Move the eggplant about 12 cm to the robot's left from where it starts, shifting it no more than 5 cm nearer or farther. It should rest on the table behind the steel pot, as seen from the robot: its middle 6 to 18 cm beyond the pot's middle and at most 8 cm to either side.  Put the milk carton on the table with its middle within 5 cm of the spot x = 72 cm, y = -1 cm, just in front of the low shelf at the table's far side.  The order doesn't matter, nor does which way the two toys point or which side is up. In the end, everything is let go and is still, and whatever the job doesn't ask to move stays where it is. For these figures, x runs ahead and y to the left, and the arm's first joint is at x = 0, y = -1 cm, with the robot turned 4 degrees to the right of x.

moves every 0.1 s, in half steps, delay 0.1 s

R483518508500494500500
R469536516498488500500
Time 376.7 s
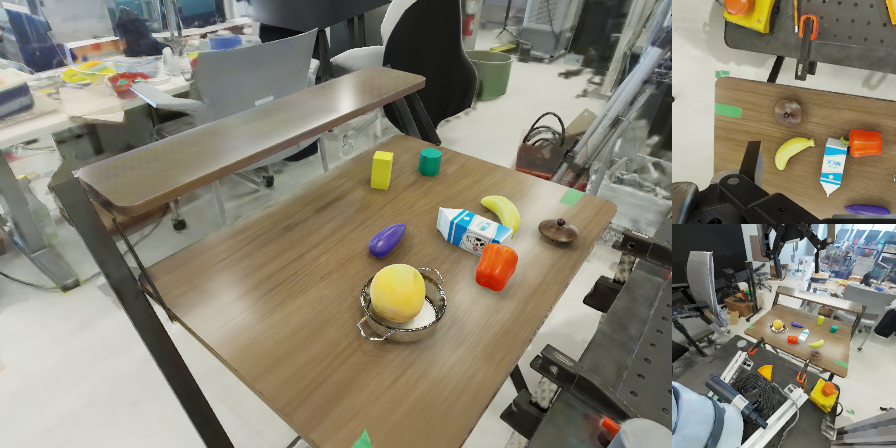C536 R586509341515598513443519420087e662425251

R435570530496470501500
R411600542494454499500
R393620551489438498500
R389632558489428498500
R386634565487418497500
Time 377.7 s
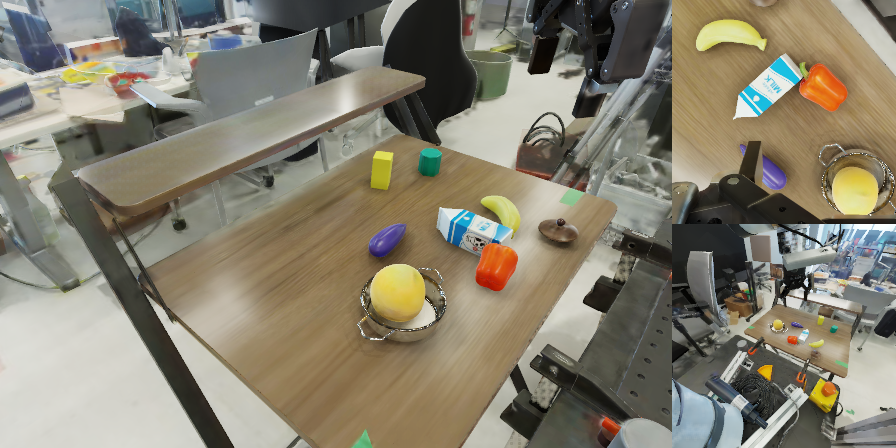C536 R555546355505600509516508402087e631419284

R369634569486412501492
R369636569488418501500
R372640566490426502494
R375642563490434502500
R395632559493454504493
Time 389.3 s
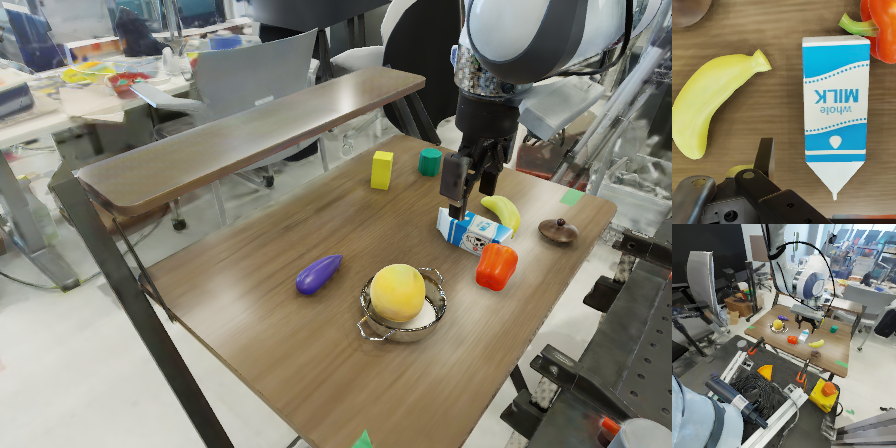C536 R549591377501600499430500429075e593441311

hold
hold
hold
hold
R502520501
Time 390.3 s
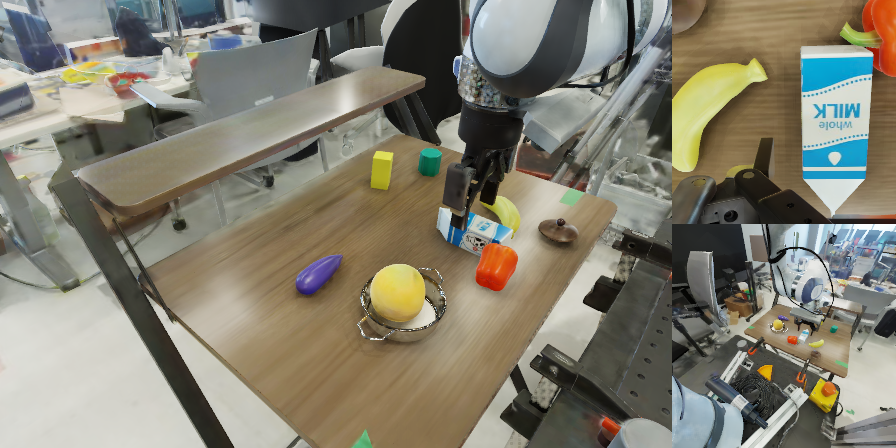C536 R550595376499600498431498428075e592443313

R494542510
R491530513
R489522515
R489516515
R489514515
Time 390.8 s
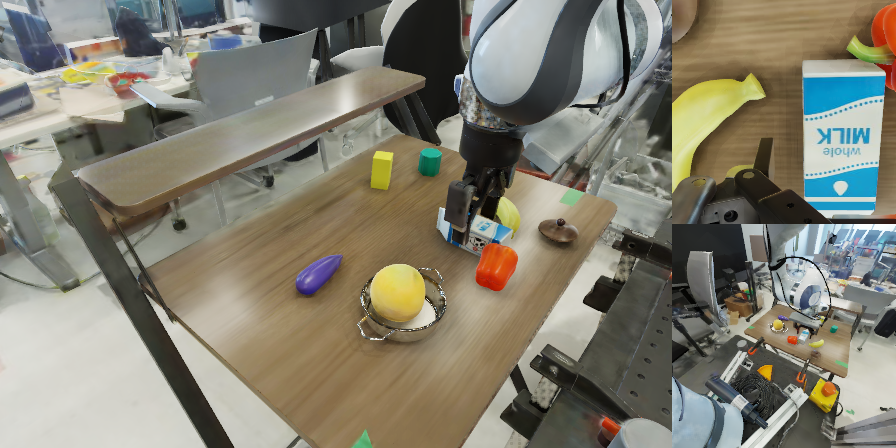C536 R551600375500600498431499428075e591446315

R489514515
R489514513
R491514513
R494512508
R497508505
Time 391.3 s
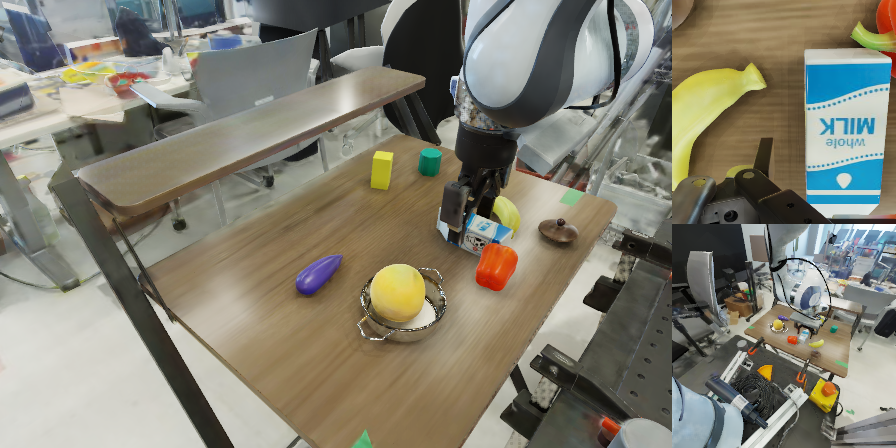C536 R550601377500600499431499428075e590447315

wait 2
R501496498
R503494497
R503494497
R503494497
R503494497
R503494495
R503494495
R503494495500500500460
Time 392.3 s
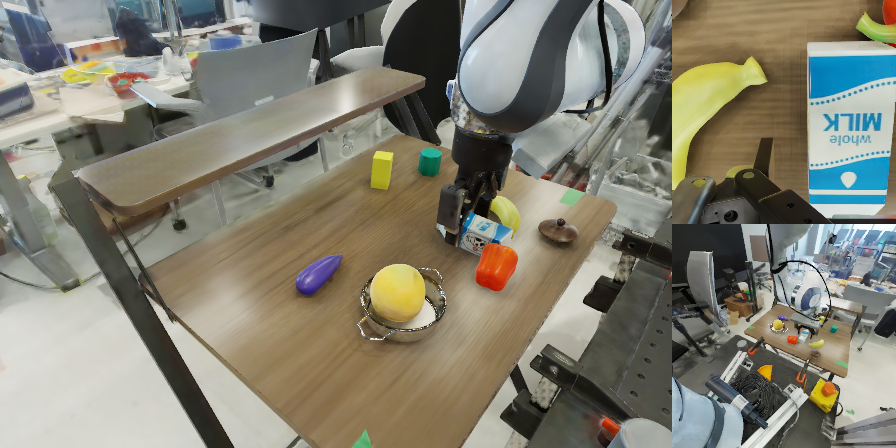C536 R549602378500600499431499427075e589448316

R503494495500500500460
R503496495500500500460
R505498495500500500460
R505498495500500500460
R503498495500500500460
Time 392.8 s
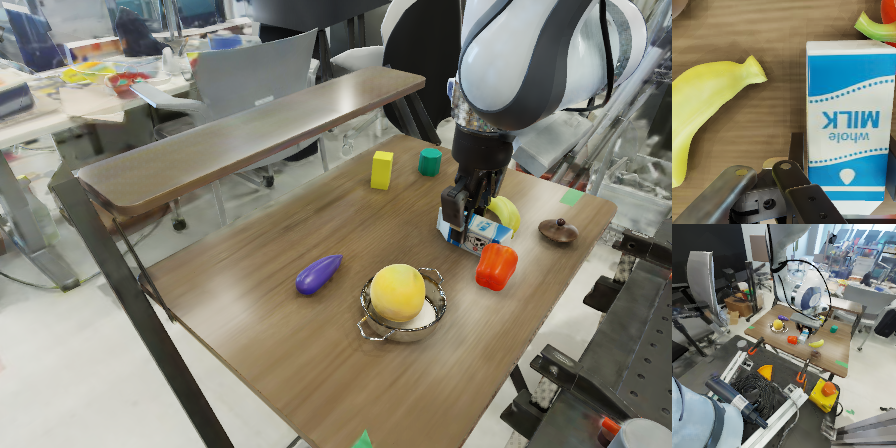C536 R549601378500600499431499428040e589448316

R501500498500498500463
R500500500500498500463
R498500500500498500463
hold
R499478502
R497456503
R468432512
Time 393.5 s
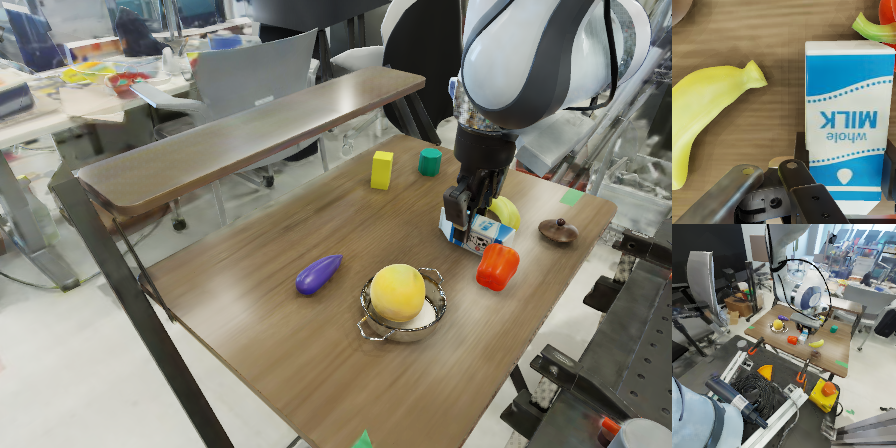C536 R549601377499600499431499427037e590447315

R442414522
R402430538
R373454552
R357484562502502493490
R350508569502504491490
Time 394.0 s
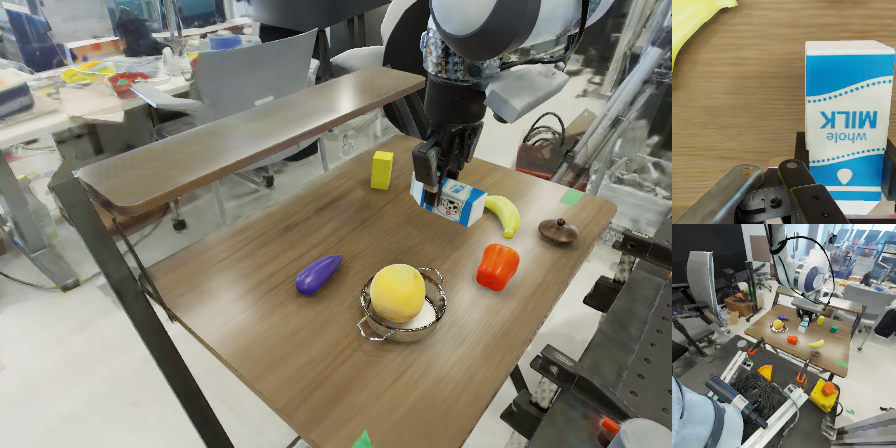C536 R536586381496600498433496426037e591444312

R355528572504504491490
R359540571504504491490
R378556565504504491490
R395570559504502493490
R427582547504502493490
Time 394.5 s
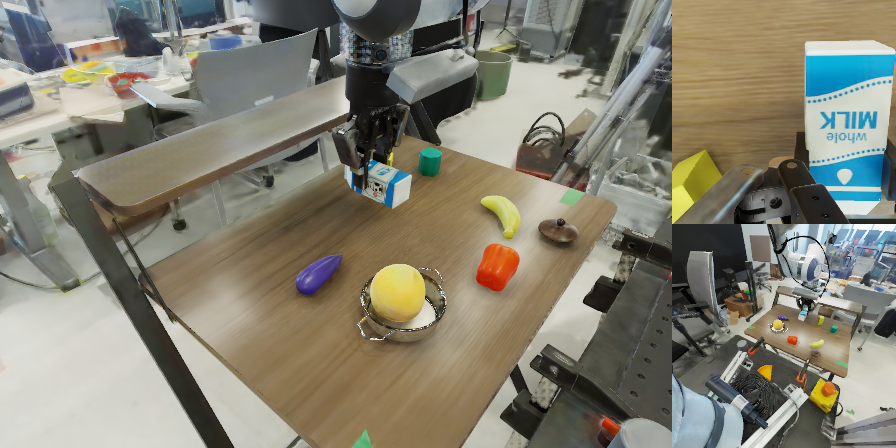C536 R512586389497600498432496426037e582457316

R451588535504502493490
R471580526502504493490
R482568519502504493490
R488550517501504496490
R489536515501504496490
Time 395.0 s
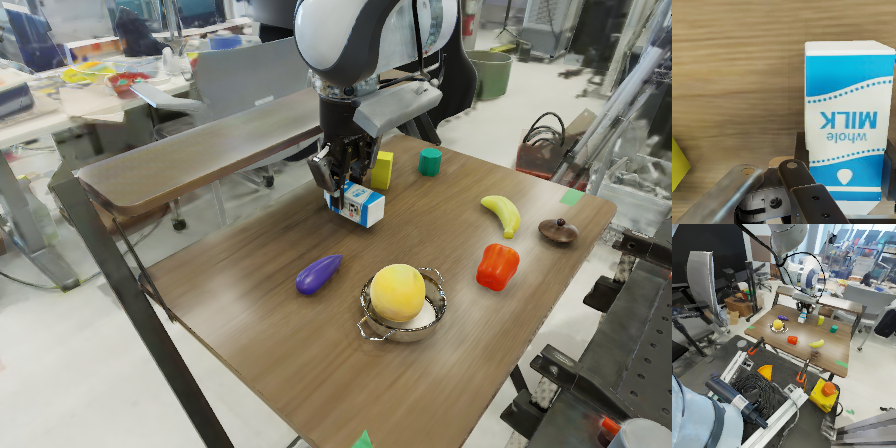C536 R505597393498600498433498426037e576470319

R491524513
R492520510
R494518508501504496490
R493518506501504496490
R495518505501504496490
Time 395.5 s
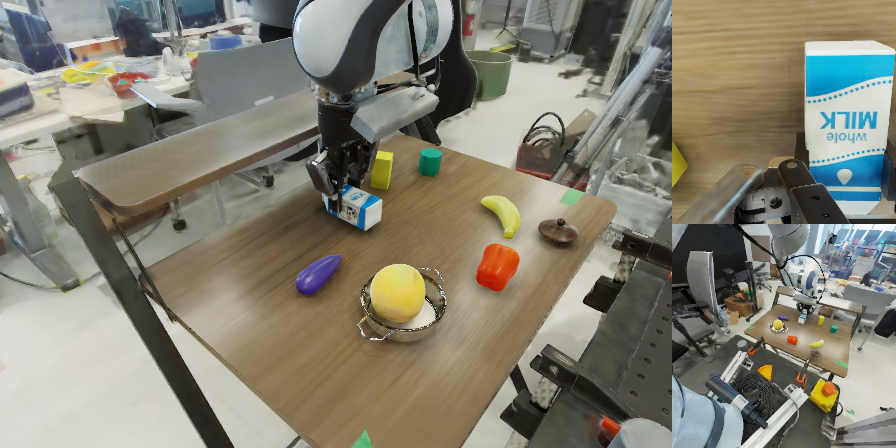C536 R505599394498600499432498426037e576472320

R495518505
R497512505
R497506505
hold
hold
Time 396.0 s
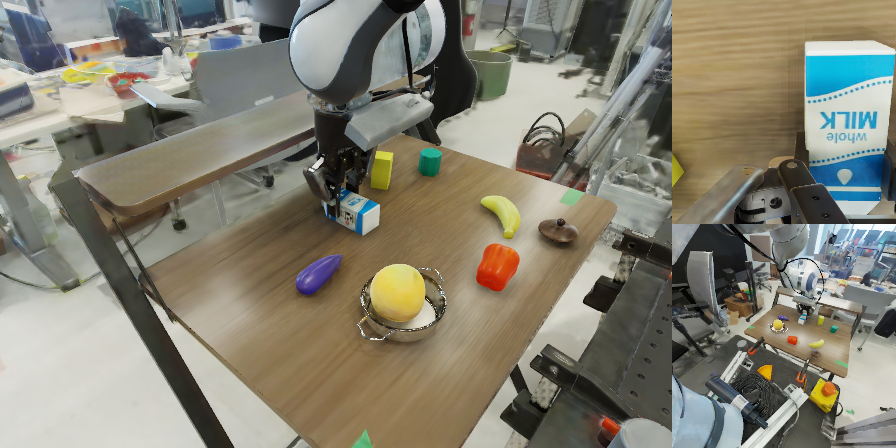C536 R504601394500600499431499427037e575475321

hold
hold
hold
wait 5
R501498498500500500525
R501498498500500500525
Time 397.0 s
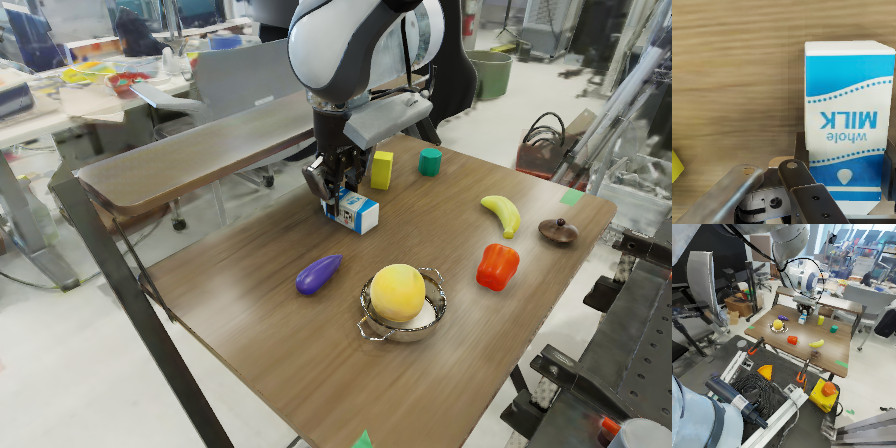C536 R504601395500600499431499427037e575475321

R501496498500500500525
R501496498500500500517
R501494498500500500508
R501494498
R503472497
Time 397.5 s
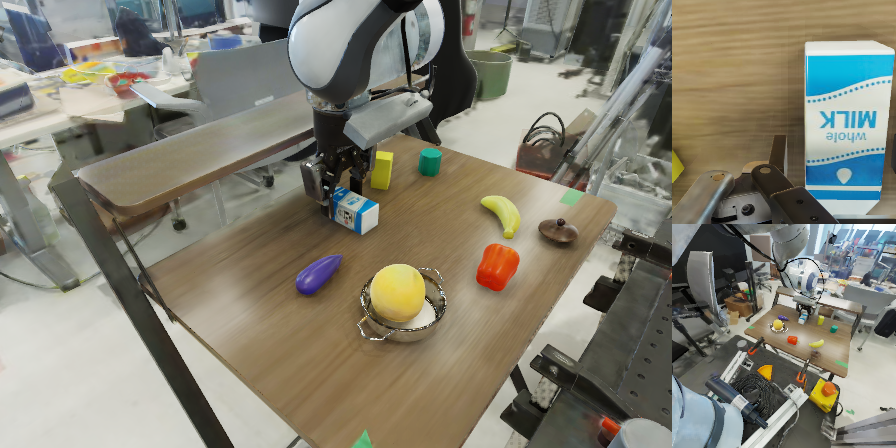C536 R504601395500600499431499427061e575474321

R503450497
R508406492
R517370486
R529362476
R541368465
R542402463
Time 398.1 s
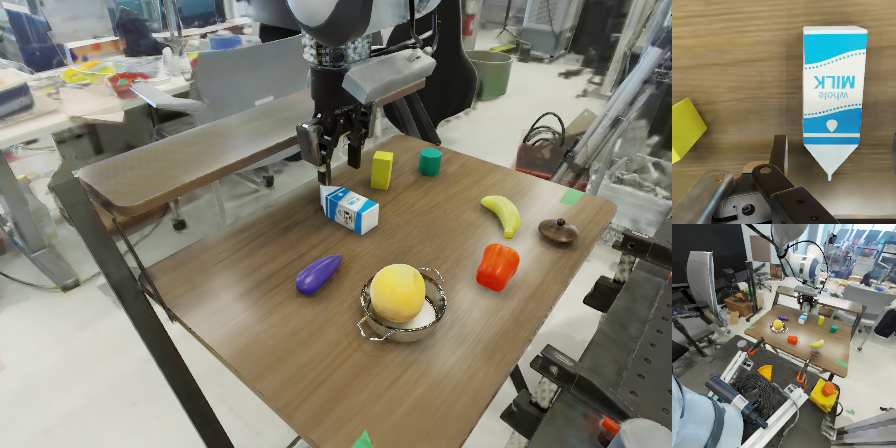C536 R503585395499600499432499427061e578466319

R540434463
R532466472
R524488480
R518498487
R513500493
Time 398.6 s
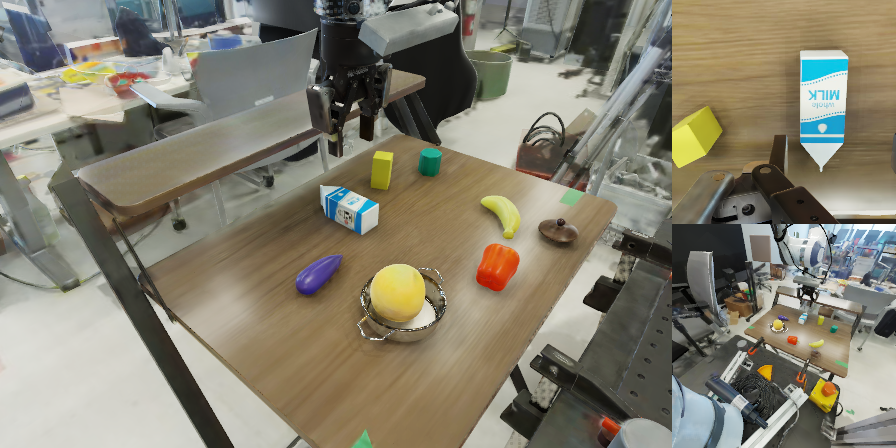C536 R507574391499600498432498427061e583455315

R508498498
R502494501
R499494502
R497496505
R495500503
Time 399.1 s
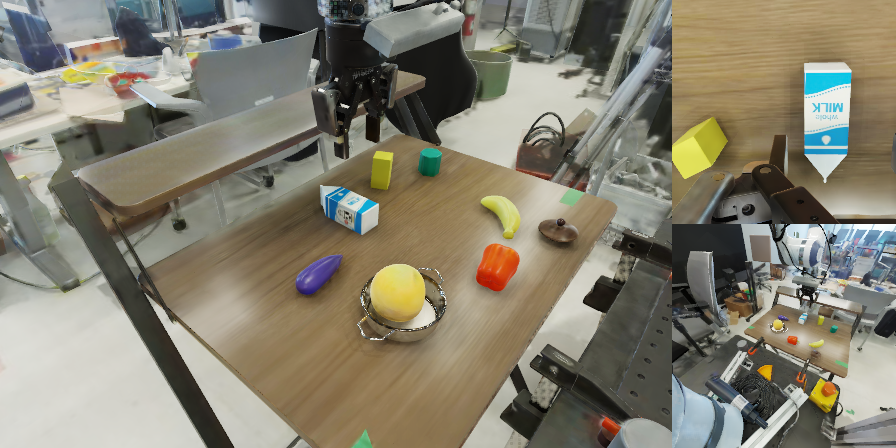C536 R509573390501600499431499427061e583454314

R497502503
R497504503
R496504501
R496502501
hold
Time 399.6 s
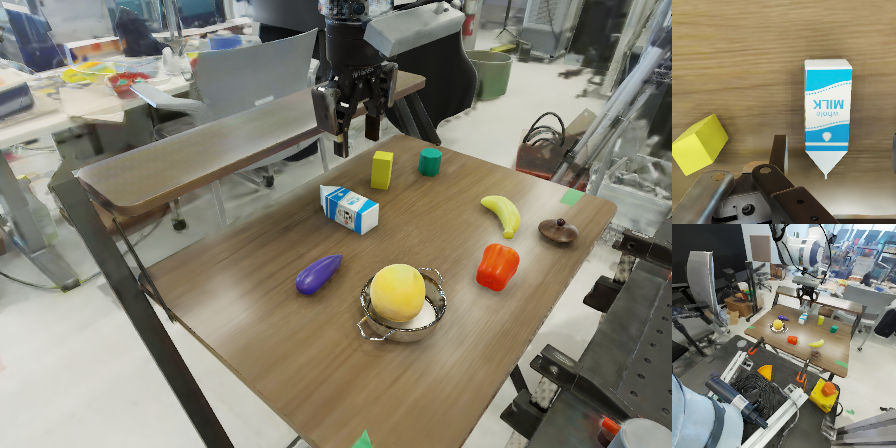C536 R509573390500600499431499427061e583453314

hold
hold
hold
hold
hold
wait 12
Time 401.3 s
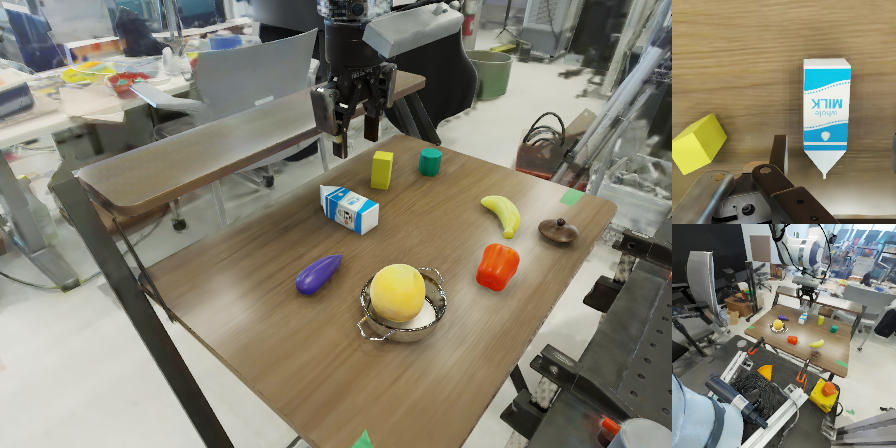C536 R509574390500600499431499427061e583453314

done
